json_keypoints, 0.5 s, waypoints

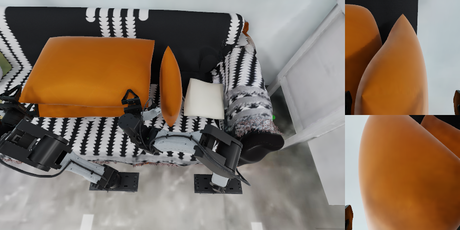R 297 150 214, 95 26 -15, -15 -4 -99, 98. L 298 584 224, 100 -4 -6, 6 -1 100, 97. Camera -93 -15 849, 46 -1 -89, 2 -100 2
{"right": {"points": [182.9, 119.1, 232.6, 306.1, 152.5, 272.4, 288.6, 148.1, 156.0]}, "left": {"points": [178.8, 588.0, 231.3, 302.0, 583.4, 282.6, 294.9, 584.0, 165.5]}}

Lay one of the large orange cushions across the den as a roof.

{"right": {"points": [197.1, 126.2, 230.1, 320.5, 159.1, 269.9, 303.5, 151.8, 153.2]}, "left": {"points": [197.2, 589.2, 230.4, 319.1, 568.4, 281.1, 311.7, 571.8, 163.7]}}
